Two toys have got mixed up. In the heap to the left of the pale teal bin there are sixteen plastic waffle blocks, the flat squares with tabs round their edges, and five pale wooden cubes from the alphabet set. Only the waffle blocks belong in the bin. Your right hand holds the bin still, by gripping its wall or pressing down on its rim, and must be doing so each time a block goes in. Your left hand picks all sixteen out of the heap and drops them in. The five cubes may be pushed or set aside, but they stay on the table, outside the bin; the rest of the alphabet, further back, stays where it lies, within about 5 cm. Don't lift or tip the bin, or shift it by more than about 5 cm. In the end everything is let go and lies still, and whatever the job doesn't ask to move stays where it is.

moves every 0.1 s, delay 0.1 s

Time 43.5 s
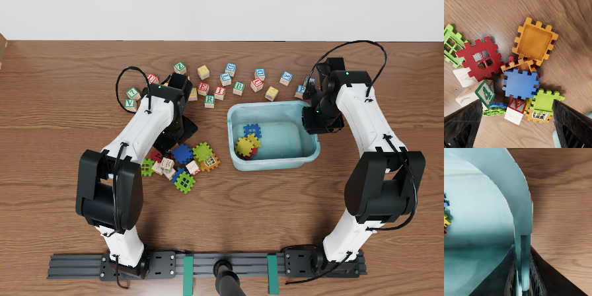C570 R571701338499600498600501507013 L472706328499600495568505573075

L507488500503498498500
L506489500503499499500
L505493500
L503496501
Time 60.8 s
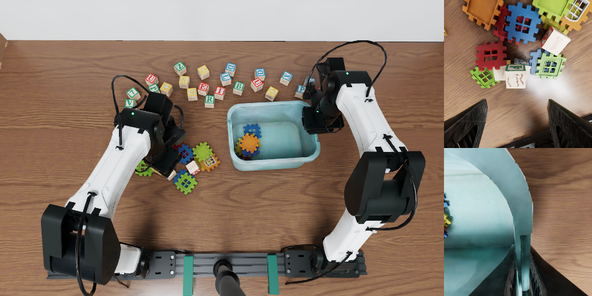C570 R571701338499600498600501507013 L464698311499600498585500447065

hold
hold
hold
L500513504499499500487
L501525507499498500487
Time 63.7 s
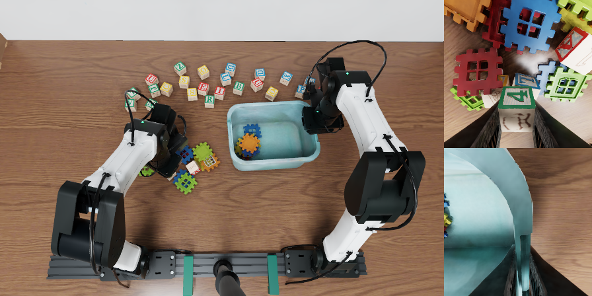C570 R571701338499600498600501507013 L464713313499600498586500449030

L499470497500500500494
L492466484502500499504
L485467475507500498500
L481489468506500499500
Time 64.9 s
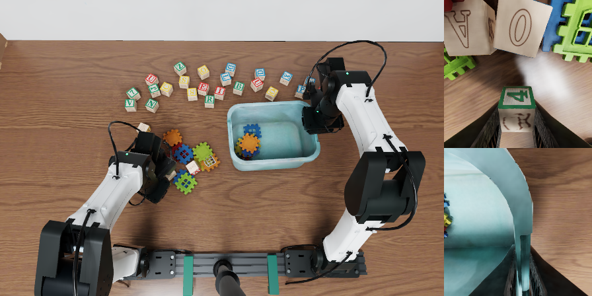C570 R571701338499600498600501507013 L456718296499600498586500450030

hold
hold
L499491499500501500540
L500482499500501500540
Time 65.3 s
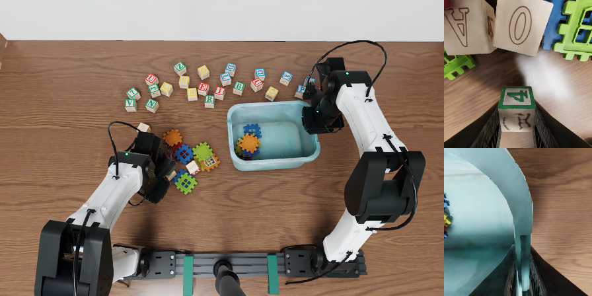C570 R571701338499600498600501507013 L456719296499600498586499449039

L501464506501501500522
L502447519505500499500
L504450544507498499500
L505460560507496499500
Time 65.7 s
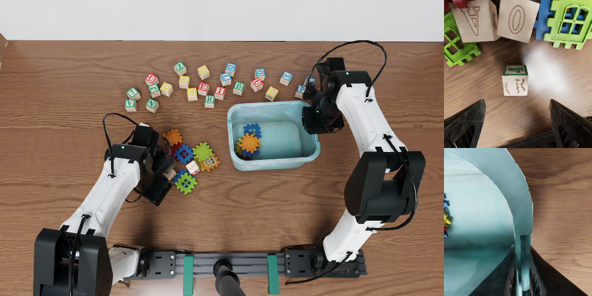C570 R571701338499600498600501507013 L456709297499600494586498449069

L504480565503495500500
L503492560501494500500
L502498548501495500500
L502497539501496500500
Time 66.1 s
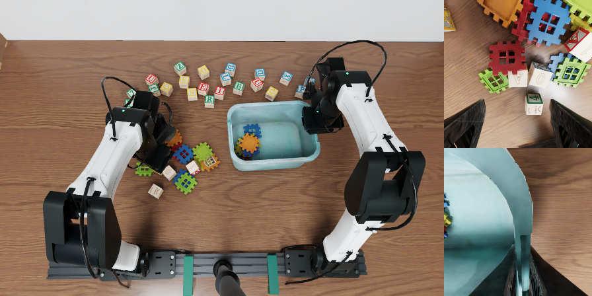C570 R571701338499600498600501507013 L457704317499600497588499452069

L501495524501497500500
L501494514501497500500
L500494506
L500493505
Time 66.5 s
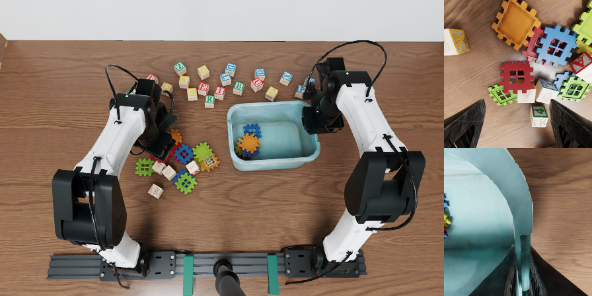C570 R571701338499600498600501507013 L458705324499600497589499454069

L500494504
L500494504
L500496504
L500497502
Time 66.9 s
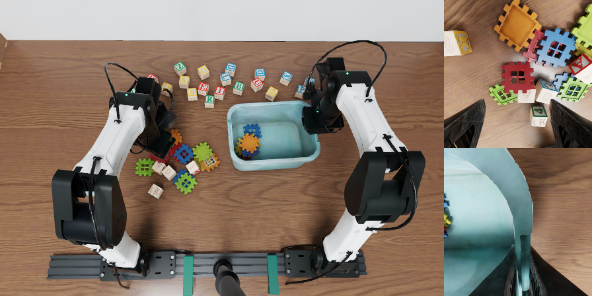C570 R571701338499600498600501507013 L458704325499600498589500455069

hold
hold
hold
hold
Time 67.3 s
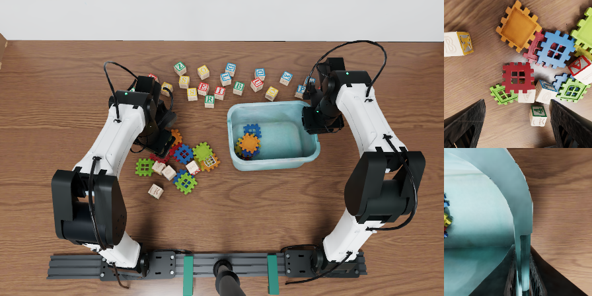C570 R571701338499600498600501507013 L458703325499600498590500455069

L502514502
L504529504
L503539501
L502543491497501500500
L501535489497501500500
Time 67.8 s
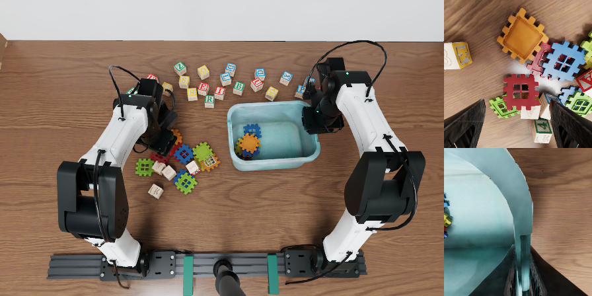C570 R571701338499600498600501507013 L458710328500600500590500456069

L501527490
L502521492
L502518492
L502514492
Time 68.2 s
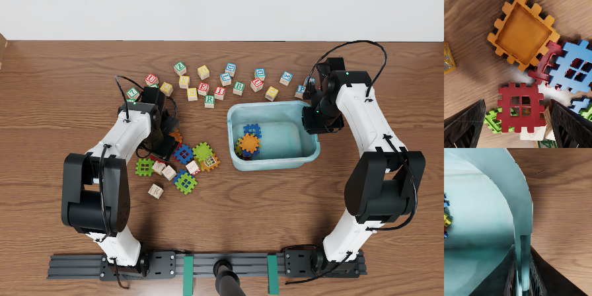C570 R571701338499600498600501507013 L458718327500600500590500456069

L502512492
L502509493
L502508492
L502507492
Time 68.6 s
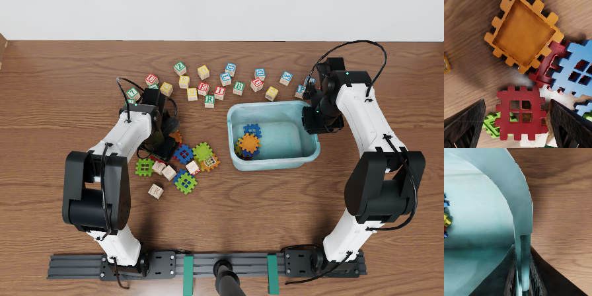C570 R571701338499600498600501507013 L458719327500600499590500456069

L502507492
L502507493
L501505494
L501503497
L501502499
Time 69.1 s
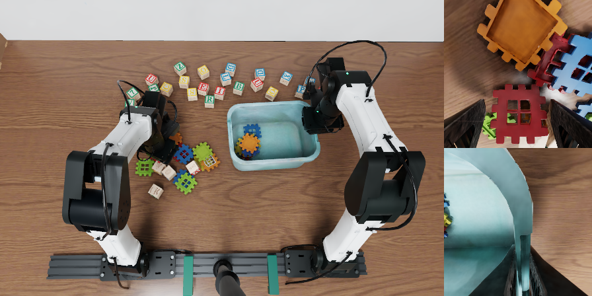C570 R571701338499600498600501507013 L458721325499600498590500456069

L501500500
hold
L502499499500500500468
L503498499500500500468
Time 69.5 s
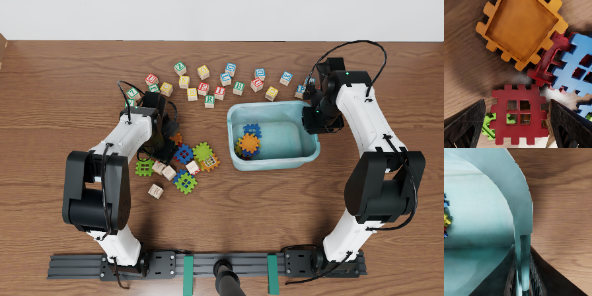C570 R571701338499600498600501507013 L458721325499600498590500456061

L503497499500500500484
L502497499500500500489
L501482500500500500489
L501467500500499500489
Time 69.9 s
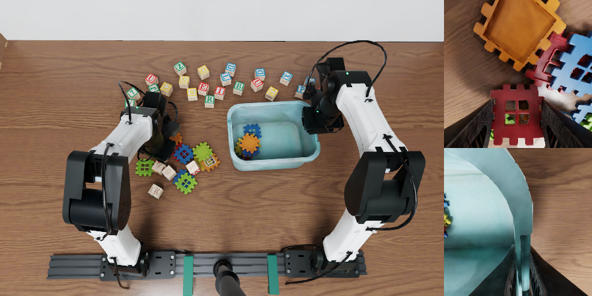C570 R571701338499600498600501507013 L458721325499600497590499456049

L512444506505493496490
L523425515512488492490
L543422518515483489490
L558429516514480487490
